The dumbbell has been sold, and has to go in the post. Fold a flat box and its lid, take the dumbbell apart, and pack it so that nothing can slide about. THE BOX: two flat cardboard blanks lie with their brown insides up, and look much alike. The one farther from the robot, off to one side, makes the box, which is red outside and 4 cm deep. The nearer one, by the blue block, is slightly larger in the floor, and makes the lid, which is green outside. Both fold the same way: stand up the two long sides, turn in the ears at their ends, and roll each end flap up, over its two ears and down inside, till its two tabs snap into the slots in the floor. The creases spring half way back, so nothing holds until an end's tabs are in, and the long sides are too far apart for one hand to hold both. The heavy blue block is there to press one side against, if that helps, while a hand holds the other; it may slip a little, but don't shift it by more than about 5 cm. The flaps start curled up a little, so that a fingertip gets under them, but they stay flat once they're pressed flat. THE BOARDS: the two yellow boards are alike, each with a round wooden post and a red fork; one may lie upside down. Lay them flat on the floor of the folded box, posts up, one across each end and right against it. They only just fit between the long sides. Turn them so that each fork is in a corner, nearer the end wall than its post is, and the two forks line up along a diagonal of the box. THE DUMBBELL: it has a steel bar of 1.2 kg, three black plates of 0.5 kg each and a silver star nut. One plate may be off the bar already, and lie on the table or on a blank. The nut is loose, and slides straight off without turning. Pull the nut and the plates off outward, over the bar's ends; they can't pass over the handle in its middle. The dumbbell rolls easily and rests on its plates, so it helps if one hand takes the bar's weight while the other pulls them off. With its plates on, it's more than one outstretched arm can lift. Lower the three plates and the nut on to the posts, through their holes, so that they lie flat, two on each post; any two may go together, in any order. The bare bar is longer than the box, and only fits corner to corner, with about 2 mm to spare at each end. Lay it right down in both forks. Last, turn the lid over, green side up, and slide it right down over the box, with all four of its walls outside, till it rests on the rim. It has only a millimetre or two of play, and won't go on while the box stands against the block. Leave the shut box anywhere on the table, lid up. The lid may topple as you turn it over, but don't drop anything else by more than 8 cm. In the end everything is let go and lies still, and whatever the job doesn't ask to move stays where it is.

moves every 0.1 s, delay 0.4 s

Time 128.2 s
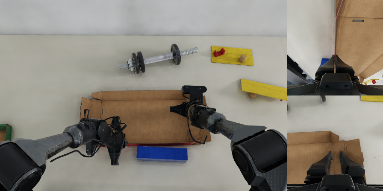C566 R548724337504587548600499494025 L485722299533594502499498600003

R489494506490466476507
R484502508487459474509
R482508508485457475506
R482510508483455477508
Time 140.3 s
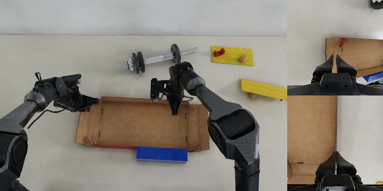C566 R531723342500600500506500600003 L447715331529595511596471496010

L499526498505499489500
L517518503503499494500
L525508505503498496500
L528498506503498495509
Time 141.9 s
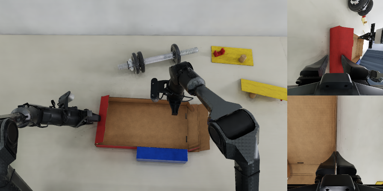C566 R531723342500600500506500600003 L458721324572567517569428496041

L502501504500500520495
L502500504500500520494
L502500504500500520500
L502500505499500520500
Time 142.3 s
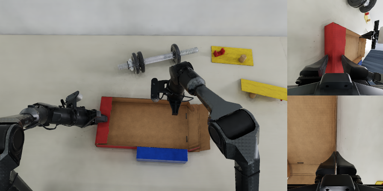C566 R531723342500600500506500600003 L463721323565574517575434496041

L502499505499500519500
L502499505499500520500
L501499505500500520500
L500501505499499519495
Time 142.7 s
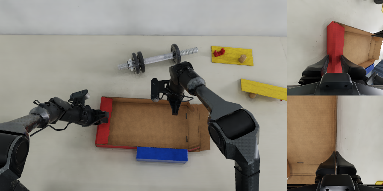C566 R531723342500600500506500600003 L463722323547587515588453495036

L499503505498499518495
L498506505497499517493
L498508505496499516495
L497508505496498512485
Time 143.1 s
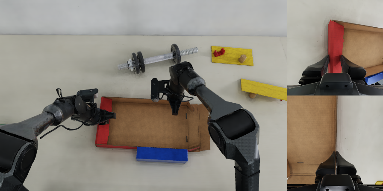C566 R531723342500600500506500600003 L463723323526596512597475493035

L495507505497498508487
L498504505499499504493
L502502504
L502502504
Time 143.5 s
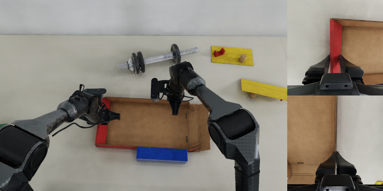C566 R531723342500600500506500600003 L462725323507600507600494493025

L502502505
L502502505
L502502505
L502502504
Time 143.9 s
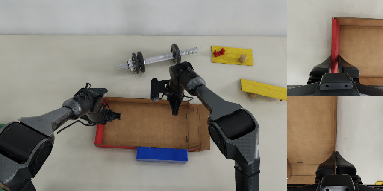C566 R531723342500600500506500600003 L461726323501600504600499494017

L502502504
L502502504
L502502504
L502501504
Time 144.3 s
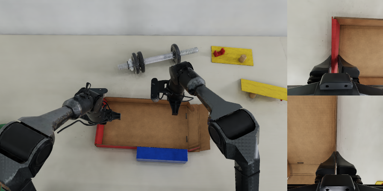C566 R531723342500600500506500600003 L461726323501600504600500494017

L502501504
L502501504
L502501504
L502501504
L502501504
L502501504501499499484
L502501504501499499484
L504501504502500499491
L505501504502499498493
L505501504502499498493
L505501504502499498493
L505501504
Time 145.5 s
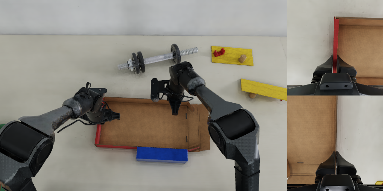C566 R531723342500600500506500600003 L460726323499600503600501494008

L505501504
L505501504
L505501504
L505501504
L505501504
L505501504
L505501504
L505501504
L505501504
L505501504
L505501504
L505501504
R500500500500500500518 L505501504
R500500500500500500518 L505501504
R501500500500500500513 L505501504
R508500504 L505501504
R511500505 L505501504
R510500505 L505501504
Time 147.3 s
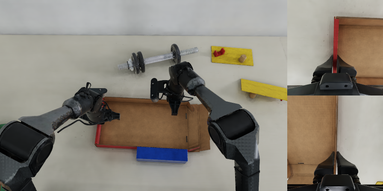C566 R530723341499600500506500600012 L460726323499600503600501494008

R508500504 L505501504
R511484503501510499500 L505501504
R514468503502520499500 L505501504
R522471505503538500494 L505501504
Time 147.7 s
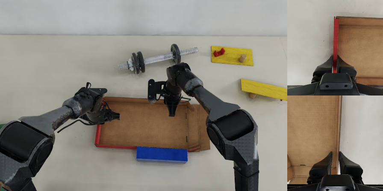C566 R528723340498600499506501600019 L460726323499600503600501494008

R527481507505550502494 L505501504
R530494509505558503492 L505501504
R532501508505560504495 L505501504
R530502511507560505500 L505501504
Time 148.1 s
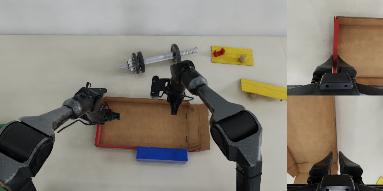C566 R532718341499600500519500598019 L460726323499600503600501494008

R530500512508560505500 L505501504
R530500513509560506490 L505501504
R530500513509560507490 L505501504
R519507511507543506500 L505501504
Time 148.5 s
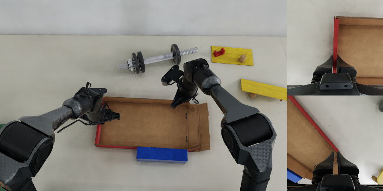C566 R541715341501600502567498574010 L460726323499600503600501494008

R508513510506525504500 L505501504
R498520506504509502500 L505501504
R492526503503503501500 L505501504
R492524490 L505501504
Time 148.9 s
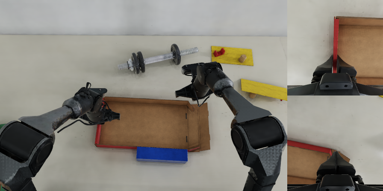C566 R553716343501600509600498508000 L460726323499600503600501494008

R492518478 L505501504
R487510475 L505501504
R482502479 L505501504
R490482482503499500500 L505501504
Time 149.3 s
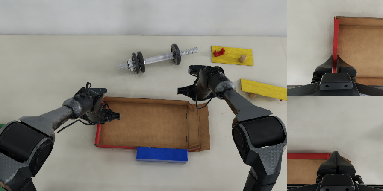C566 R554721343501599512600500493000 L460726323499600503600501494008

R500466481 L505501504
R502471466 L505501504
R500485450 L505501504
R497499438 L505501504
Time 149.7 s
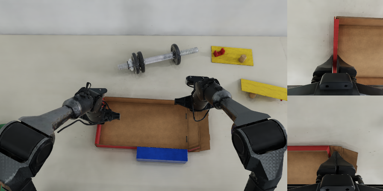C566 R551724334502599510600499492000 L460726323499600503600501494008

R494503437 L505501504
R493501441 L505501504
R492500443503500502500 L505501504
R492502444503500502500 L505501504
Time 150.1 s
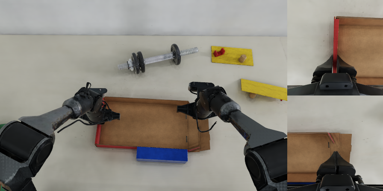C566 R552716321502599511600499492000 L460726323499600503600501494008

R493504445 L505501504
R494517466 L505501504
R495529486 L505501504
R494524512 L505501504
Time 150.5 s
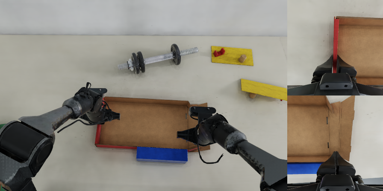C566 R551716299503599510600498493000 L460726323499600503600501494008

R494515526 L505501504
R490506530 L505501504
R486502531 L505501504
R493484522 L505501504
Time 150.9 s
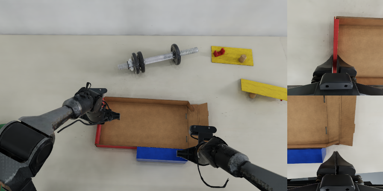C566 R550721287503599512600498491000 L460726323499600503600501494008

R502466515 L505501504
R514466514501500508514 L505501504
R521474516501500515507 L505501504
R522488519503499520505 L505501503
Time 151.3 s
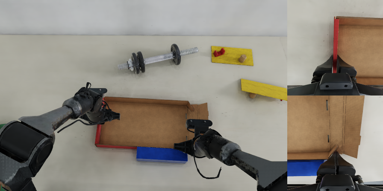C566 R549723295503599513600498493000 L460726323499600503600501494008

R520495521504498521500 L505501504
R521500522505498522505 L505501504
R524502524506499523505 L505501504
R529505525505499527509 L505501504
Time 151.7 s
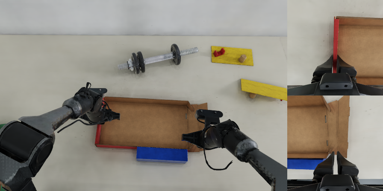C566 R554714300493599513599508491007 L460726323499600503600501494008

R532505528506499531507 L505501504
R526515527506498526505 L505501504
R518527522506498521500 L505501504
R496528514504499513500 L505501504
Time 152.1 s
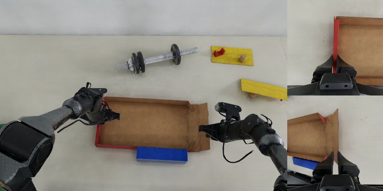C566 R563714307469593519594533490012 L460726323499600503600501494008

R479521509503499508500 L505501504
R469509507502500507507 L505501504
R464504504501500508507 L505501504
R466500502500500509513 L505501504
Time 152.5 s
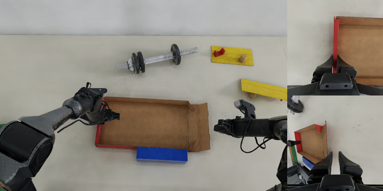C566 R571720313445580523581558492019 L460726323499600503600501494008

R468496501500500511510 L505501504
R468495500499500510511 L505501504
R466493499499499509507 L505501504
R466495498499498506506 L505501504
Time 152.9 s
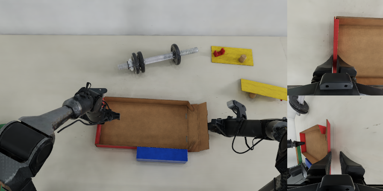C566 R563722316438574526576565494027 L460726323499600503600501494008

R466497498499498504500 L505501504
R467498498499499503500 L505501504
R469500498 L505501504
R479502498498499494500 L505501504
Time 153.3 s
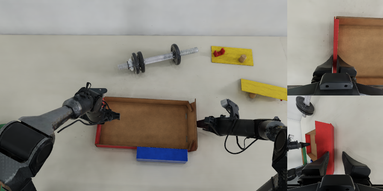C566 R555721317433570527571570494041 L460726323499600503600501494008

R487504498497499486500 L505501504
R494506498496499481494 L505501504
R497507500497499479494 L505501504
R499507501497498479494 L505501504
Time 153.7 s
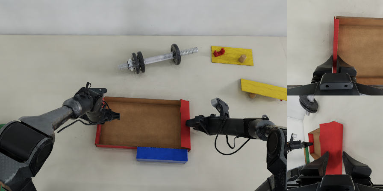C566 R546720317432568526569572495042 L460726323499600503600501494008

R501507501497498479500 L505501504
R501507501497498479500 L505501504
R502507501497499479500 L505501504
R502506501497499479500 L505501504
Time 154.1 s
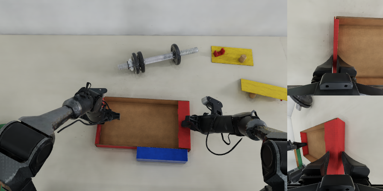C566 R543720317445580523581558492037 L460726323499600503600501494008

R502505502497499479500 L505501504
R502507502496499479494 L505501504
R503509502495499480494 L505501504
R504513501494499481494 L505501504
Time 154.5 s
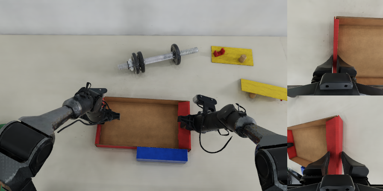C566 R543722317463591517592539492035 L460726323499600503600501494008

R505515501493500482500 L505501504
R506515500493500485486 L505501504
R507513499494500489487 L505501504
R506511499495499493493 L504501503
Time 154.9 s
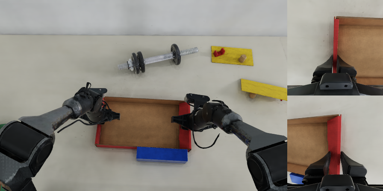C566 R543723317484598512598517493029 L460726323499600503600501494008

R503508499497499496500 L504501503
R503508499498500497484 L504501503
R502508499498500498484 L504501503
R501507499498500499492 L504501503
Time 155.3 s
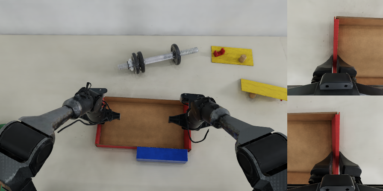C566 R545725317498600506600503492016 L460726323499600504600501494008

R500507498498501499492 L504501503
R499507499498501499492 L504501503
R499507499 L504501503
R500507499 L504501503
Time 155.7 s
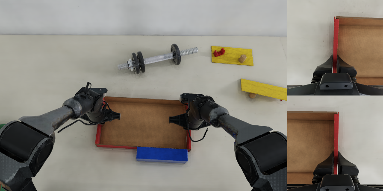C566 R546726317500600505600500494009 L460726323499600504600501494008

R500507498 L504501503
R500507498 L504501503
R500506498 L504501503
R500507498 L504501503
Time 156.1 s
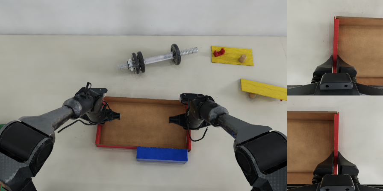C566 R546726317500600504600500494009 L460726323499600504600501494008

R500507498 L504501503
R500506498 L504501503
R500506498 L504501503
R500507498 L504501503
R500507498 L504501503
R500507498 L504501503
R500507498 L504501503
R500497500499500500492 L502494503501500499493
R500488502 L501487503
R500488509500499500492 L501486507500499499493
R500488517 L501486512501498499493
R500491522501498501492 L500488516501497499493
R499494523501497501492 L500490516501497499493
R499495518 L499492513
R498497514 L499493511
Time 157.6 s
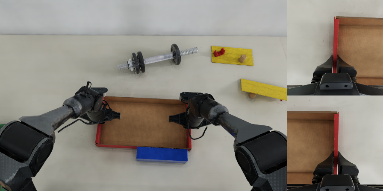C566 R546724318501600503600499494009 L461725324499600503600501495008

R498498512 L499493509
R498498509 L499493508501499499493
R498500506 L499495506
R498502504 L499497504
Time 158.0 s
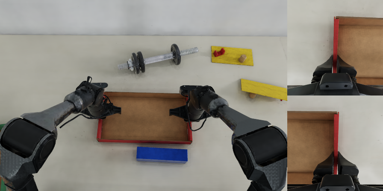C566 R546723324501600503600499497009 L461725328499600503600501497008

R498501503 L499496504
R498502503 L498498503
R498505503 L499501504
R498504502 L498500504
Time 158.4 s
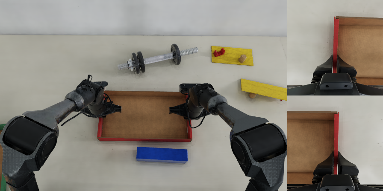C566 R546724326501600503600499497009 L461726329499600503600501498008

R498502502 L498500504
R498501502 L498499503
R498501502 L498499503
R498501502 L498500503
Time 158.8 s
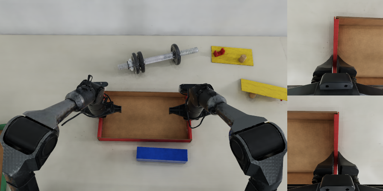C566 R546725326501600502600499498009 L461726329499600503600501498008

R498501502 L498499503
L499499502
hold
hold
hold
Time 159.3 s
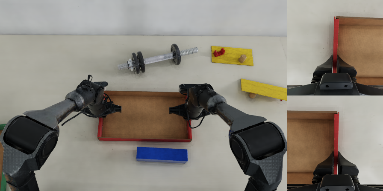C566 R546726326501600503600499497009 L461726329499600503600501498008

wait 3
R499501501501500500518 L500499501501500500519
R499501501501500500518 L500499501501500500519
R499500500501500500514 L500499500501500500514
L499499498
R499498499 L498498498
R499498500 L498498498
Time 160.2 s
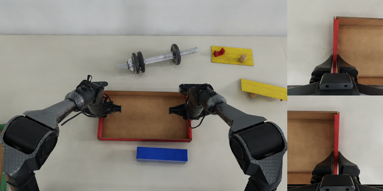C566 R546726326501600503600499497018 L461726330500600504600500497019

R500498500 L498498498
R500483500 L499483499
R500469500 L499468499
R508459502503496500500 L492457498
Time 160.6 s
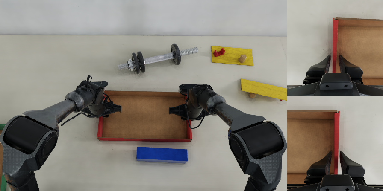C566 R546727326501600503600499497026 L461726330501600505600500497026

R515456503506492499500 L486452499502500498500
R534469508513482496500 L467460496505501497505
R551483512519475493500 L453469494507502496505
R563495513522470488500 L444477490509502497506
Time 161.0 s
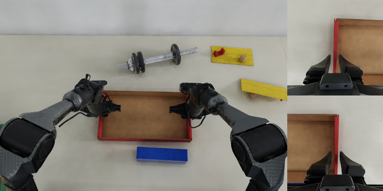C566 R546722326501600504600500497026 L461721329500600504600500498026

R565498517524468486500 L442480491511502497500
R564496519524468482500 L442479493514501498505
R564495520524469479500 L442478494516500500500
R564494520522471476505 L442477494517499502505
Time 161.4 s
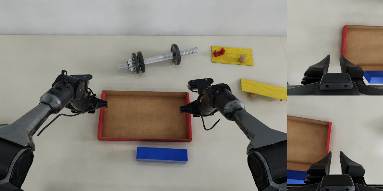C566 R557713327501598517599496514026 L449708328502600509600498497031

R563493519520472474505 L442477494518498504500
R563493518518473471500 L462484498513499503500
R562493518517473469500 L482491501507500502500
R563496517515475466500 L497496503503500500500
